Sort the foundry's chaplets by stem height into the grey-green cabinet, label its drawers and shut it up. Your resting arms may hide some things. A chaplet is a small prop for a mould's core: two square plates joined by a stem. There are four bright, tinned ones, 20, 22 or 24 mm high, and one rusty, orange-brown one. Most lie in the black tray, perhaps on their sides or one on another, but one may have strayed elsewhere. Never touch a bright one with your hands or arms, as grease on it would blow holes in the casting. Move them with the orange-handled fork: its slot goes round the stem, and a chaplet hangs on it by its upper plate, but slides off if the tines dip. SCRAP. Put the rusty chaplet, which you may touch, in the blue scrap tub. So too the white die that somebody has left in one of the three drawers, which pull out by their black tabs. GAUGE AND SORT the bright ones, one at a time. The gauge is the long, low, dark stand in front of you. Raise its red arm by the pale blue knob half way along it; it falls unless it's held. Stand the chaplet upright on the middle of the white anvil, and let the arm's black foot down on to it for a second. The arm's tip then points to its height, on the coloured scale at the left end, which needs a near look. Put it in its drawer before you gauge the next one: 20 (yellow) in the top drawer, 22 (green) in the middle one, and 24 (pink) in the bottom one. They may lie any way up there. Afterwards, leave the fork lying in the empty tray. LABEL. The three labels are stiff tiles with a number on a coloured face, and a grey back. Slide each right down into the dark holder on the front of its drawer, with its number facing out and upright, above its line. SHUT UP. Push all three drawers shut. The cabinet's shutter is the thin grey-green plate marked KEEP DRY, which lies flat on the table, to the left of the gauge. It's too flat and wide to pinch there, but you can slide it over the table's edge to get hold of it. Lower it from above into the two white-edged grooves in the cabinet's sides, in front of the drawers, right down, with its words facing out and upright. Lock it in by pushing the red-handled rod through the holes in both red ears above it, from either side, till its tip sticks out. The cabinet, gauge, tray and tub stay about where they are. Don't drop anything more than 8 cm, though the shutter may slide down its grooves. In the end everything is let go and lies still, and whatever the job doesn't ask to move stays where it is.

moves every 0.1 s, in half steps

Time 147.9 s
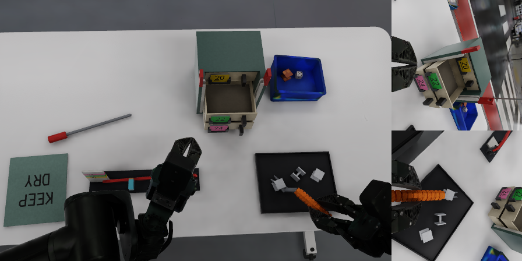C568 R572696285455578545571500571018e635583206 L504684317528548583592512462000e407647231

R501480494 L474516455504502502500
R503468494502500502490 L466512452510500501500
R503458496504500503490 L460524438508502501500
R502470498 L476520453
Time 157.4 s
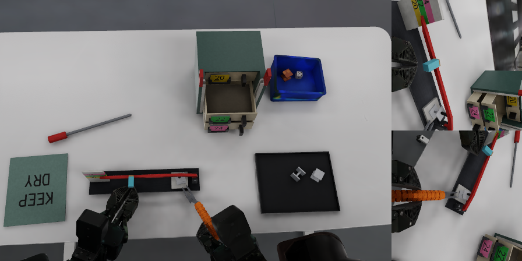C568 R514699276468578553586500551018e617631232 L470708297528550582595501468000e386633208

L505502495
L505502495
L504502498
hold
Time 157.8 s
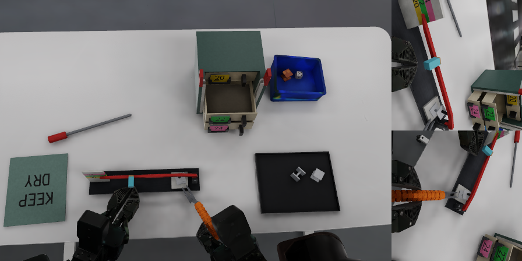C568 R514699276468578553586500551018e617631232 L471709297528550582594500467000e386633208

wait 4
L502486500
L502474500
R502500502 L500466500
R504500502 L500462502
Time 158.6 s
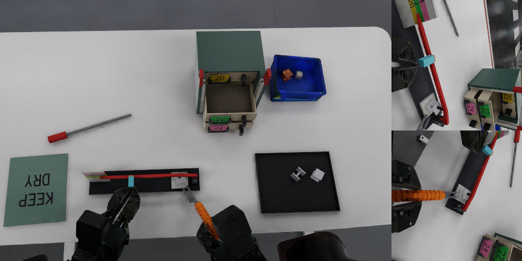C568 R514699276468578553586500551018e617631232 L472704296528550582594500467000e385631209

R496500515 L504458503
R487498526 L507454505
R482498534 L511452507
R484500534 L513452507
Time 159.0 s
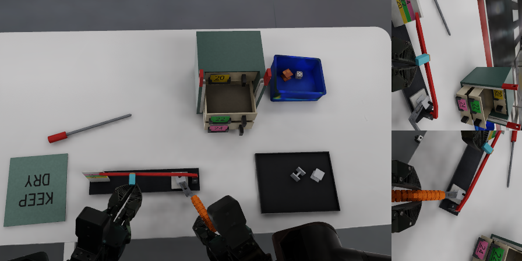C568 R512698280468579553586500551018e615632235 L474696296528551581594500467000e384629209

R484500534 L507468505
R484500532 L501486506
R490490521 L494498503
R497482508 L496498502
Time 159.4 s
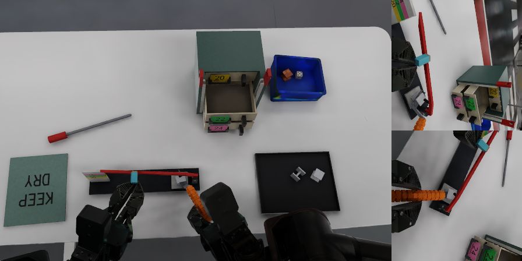C568 R509697285468579553586500551018e612633237 L475694296529550582594500467000e383628210

R506484483 L496498502
R512492462 L496498502
R524488445502500502490 L488526503
R531478440504500503490 L480556500
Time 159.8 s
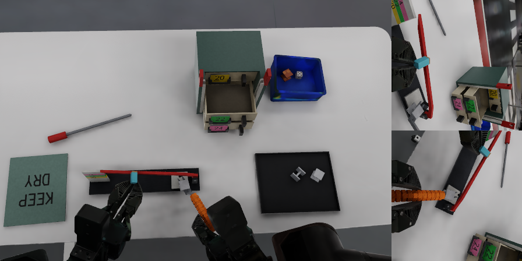C568 R512693278468577555586500551018e616631234 L473696297529549582594500467000e384629210

R523486457 L485550496
R509470477 L493542493
R505442489 L498538498
R506424497e512482503 L495550495
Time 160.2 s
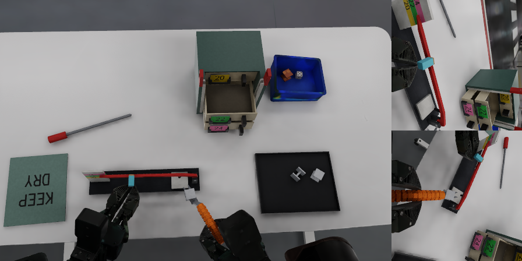C568 R515687273468577555586500551018e619627231 L471704297528550582594500467000e385631209

R504446500e508488499 L497536494
R507454521504504502490 L500526496
R512452537502508500490 L502522498
R511454541502508500490 L504520498
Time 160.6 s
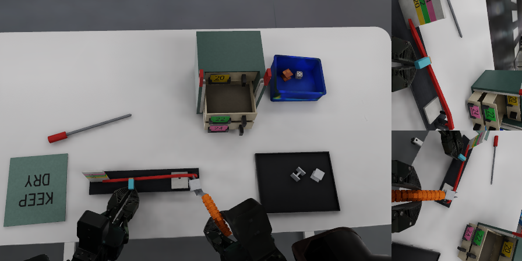C568 R517676276469577556588500548018e620624234 L471710297528550582595501467000e387634208

R510468553504508502490 L503512496
R512482569502512502490 L503504496
R514488565502512500490 L504502498
R512492567502512500490 L504502498
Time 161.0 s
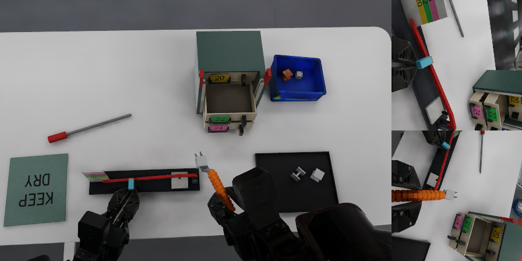C568 R519672288473576559591500542018e619622238 L471711297528550582595500467000e387634208

R513496571500514500490 L504502498
R515496579502516500490
R511498555502510500490
R511498555500510500490
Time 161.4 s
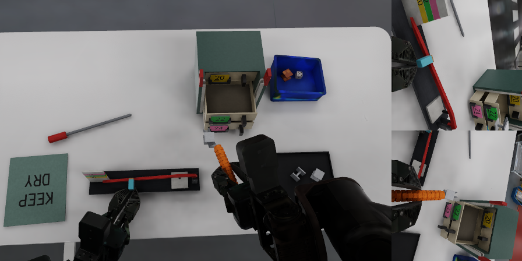C568 R521672300478576561594501534018e617623242 L471711296528550582594500467000e387634208

R512498565500512500490
R513496575502514498490
R510500553502510498490
R507498545500508500490
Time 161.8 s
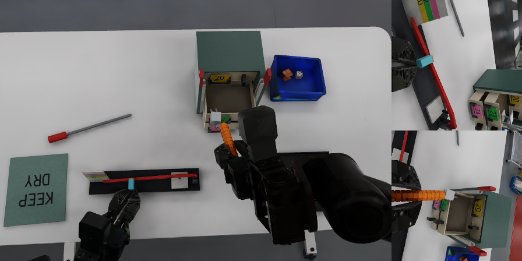C568 R523672311483576562596500527018e614623245 L471711296528550582594500467000e387634208

R507500541500508500490
R507498541502508500490
R506498532
R505498528500504500490
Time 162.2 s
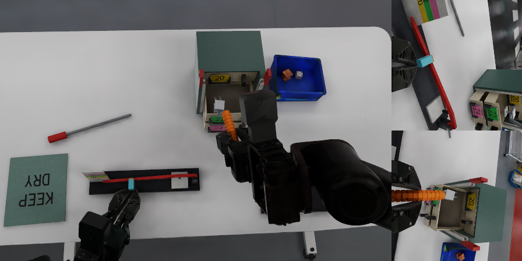C568 R525672319486576563598500522018e612623248 L471711296528550582594500467000e387634208

R505498522
R502500518500504500490
R502500518
R502500518e497490510
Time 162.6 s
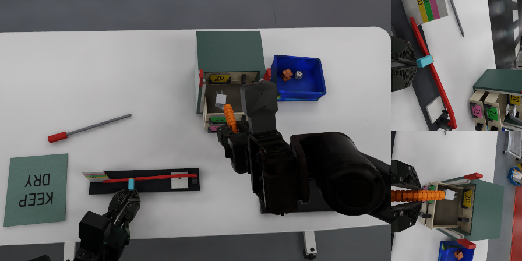C568 R525672322487576563598500520018e611623249 L471711296528550582594500467000e387634208

R504500518500504500490e499488510
R505500511
R503502506
hold
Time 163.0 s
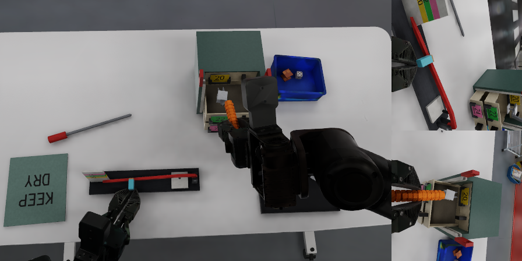C568 R526672324488576563598500518018e611622251 L471711296528550582594500467000e387634208

hold
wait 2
R497518510
R494536521498498498490
R498560514494500499490
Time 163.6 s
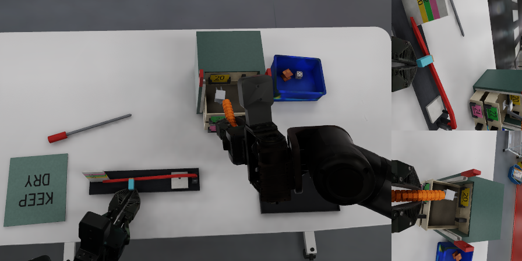C568 R525676327488577563598500519018e609623252 L471711296528550582594500467000e387634208

R501570506
R498548514494500499490
R493522529492500497490
R494498547
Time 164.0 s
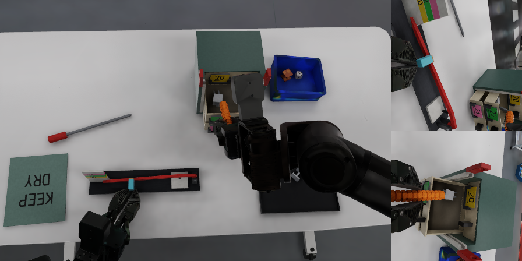C568 R524684331489579560598500519018e605625254 L471711296528550582594500467000e387634208

R494496547496500498490
R497506529
R498512514496500500490
R504514481
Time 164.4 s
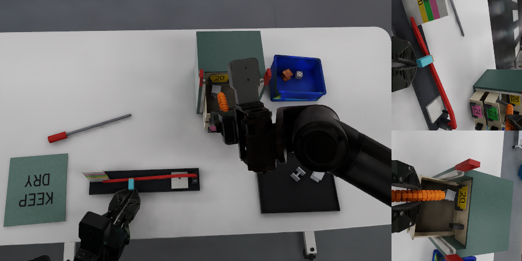C568 R523685336489581558598500519018e603624257 L471711296528550582594500467000e387634208

R508504463
R508504451
R508502451
R506468467
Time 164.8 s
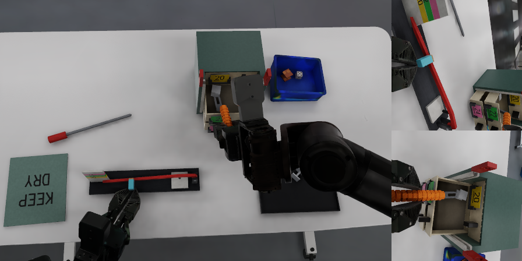C568 R525685327489582557598500519018e606624253 L471711296528550582594500467000e387634208

R504432485
R503404490
R506398481
R503438488
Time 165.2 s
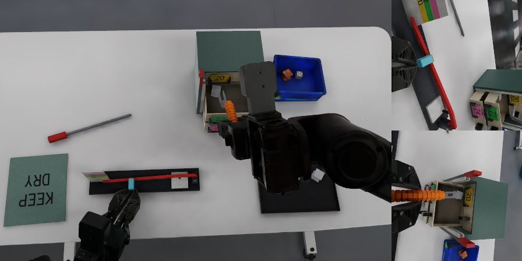C568 R525669323489582557598500519018e609619254 L471711296528550582594500467000e387634208

R500478500
hold
hold
R528504483
R553510468500498498490
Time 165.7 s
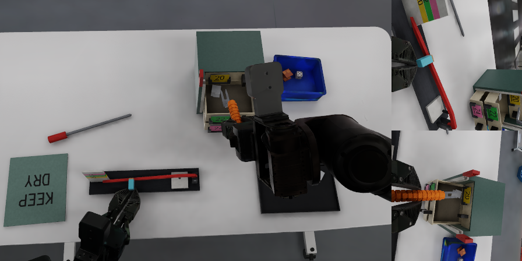C568 R529668321489581557598500519018e612618252 L471711296528550582594500467000e387634208

R566512464500496498490
R540508477
R544508477
R553510468500496500490
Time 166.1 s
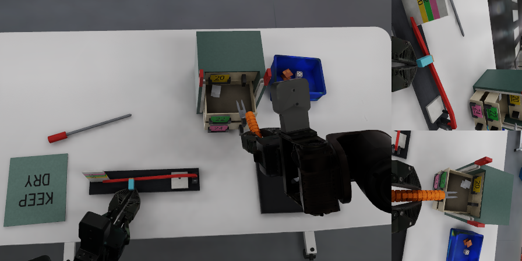C568 R538669316487581557598500522018e621613243 L471711296528550582594500467000e387634208

R568512462
R543508475
R541508475500498500490
R551510470
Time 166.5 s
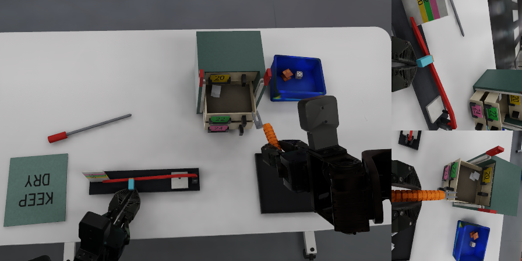C568 R548671310486581557597501524018e628606233 L471711296528550582594500467000e387634208

R568512464500498498490
R541508475
R543508475
R553510468500496500490
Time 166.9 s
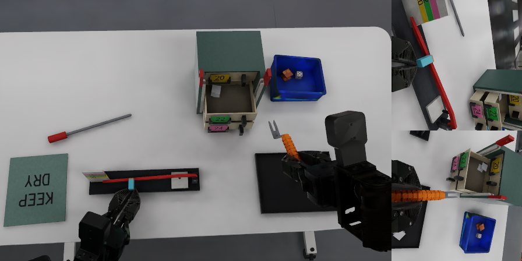C568 R557672305484581557597501526018e633597222 L471711296528550582594500467000e387634208

R568516460
R545512472
R541514471498498498490
R548516466498494500490
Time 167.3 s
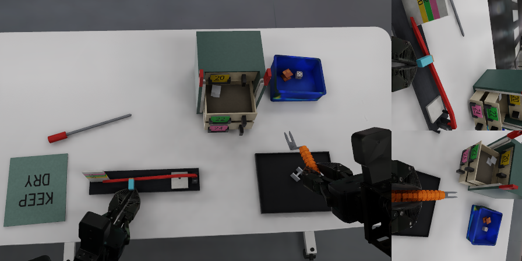C568 R567674299483581557596500528018e635586212 L471711296528550582594500467000e387634208

R564522460
R561528458498496498490
R559532455498494498490
R561536454498496498490
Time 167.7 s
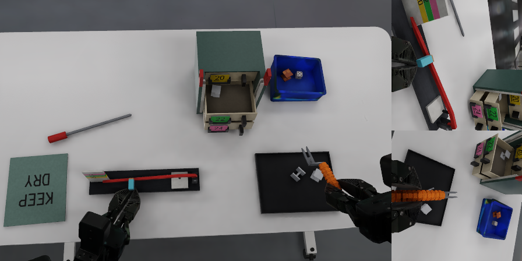C568 R578679292481581556594500533018e634575203 L471711296528550582594500467000e387634208

R541524471
R539528469498498498490
R542534467500492500490
R554544459496494498490
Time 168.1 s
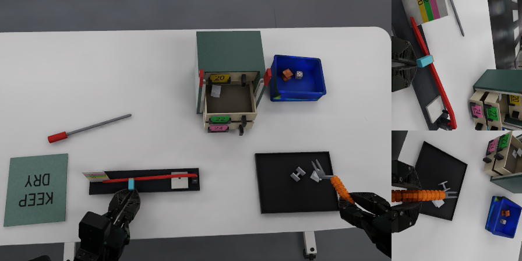C568 R586685286478581555593500537018e633571200 L471711296528550582594500467000e387634208

R539532471
R529524476498498498490
R526522479500496500490
R528524479498496500490
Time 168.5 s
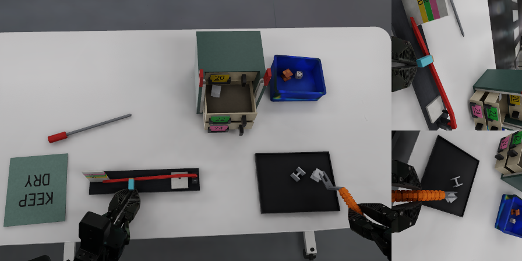C568 R591690282477581554592500540018e633569199 L471711296528550582594500467000e387634208

R524520481
R518516486
R515512488500498498490
R513510490
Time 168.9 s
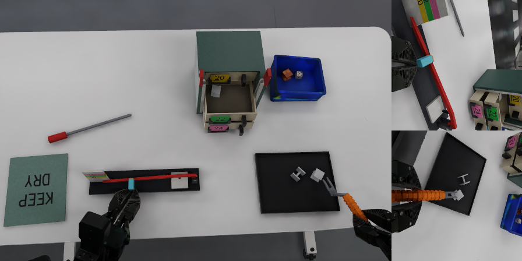C568 R594692279476581553591499541018e633569198 L471711296528550582594500467000e387634208

R513510490
R513512490498498500490
R513512490
R509506495
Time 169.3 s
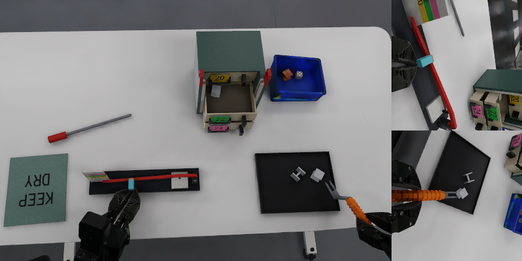C568 R597694278476581553591499542018e633570199 L471711296528550582594500467000e387634208

R502504496
hold
hold
R498518500
R494536501
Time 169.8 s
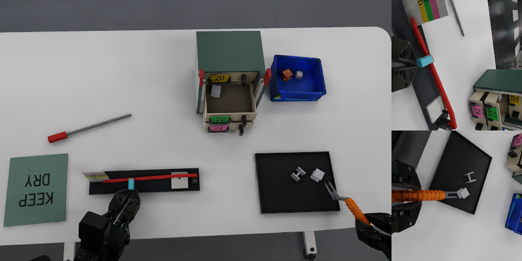C568 R597695278476581553591499542018e633571199 L471711296528550582594500467000e387634208

R492532503
R495516507
R494506519
R489502529
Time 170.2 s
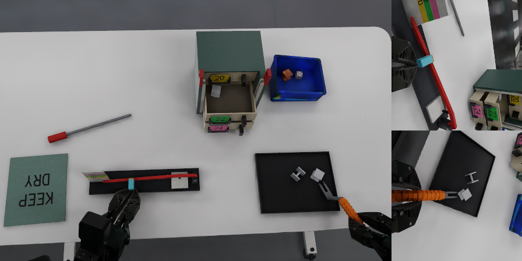C568 R595700280476582552591500542018e635576202 L471711296528550582594500467000e387634208

R486498534
R486496534
R486498536
R486498536
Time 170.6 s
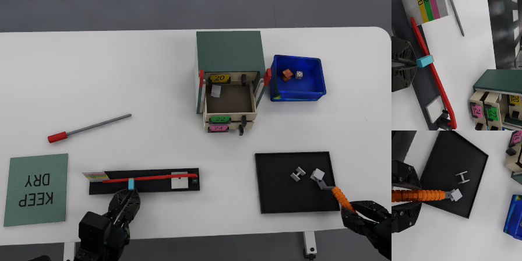C568 R592700285476582552591500542018e635579204 L471711296528550582594500467000e387634208

R494482519508500503490
R502466502515500506490
R508456485511500505490
R508450481506500503490
